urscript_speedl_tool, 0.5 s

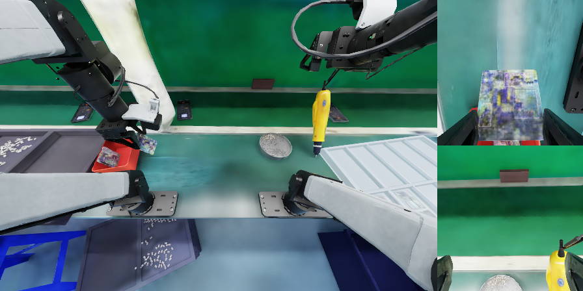R 272 121 363, -2 57 82, 100 2 1, 98. L -239 282 242, 8 100 -1, 6 -1 -100, 57. Camera 425, 0 80 61, 100 0 0

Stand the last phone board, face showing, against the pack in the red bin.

speedl(in_tool([0.000, 0.000, 0.000, 0.00, 0.00, 0.00]), a=5) # right
rq_move(0) # right
speedl(in_tool([-0.139, -0.016, -0.011, -0.02, -0.34, -0.18]), a=5) # left
rq_move(147) # left
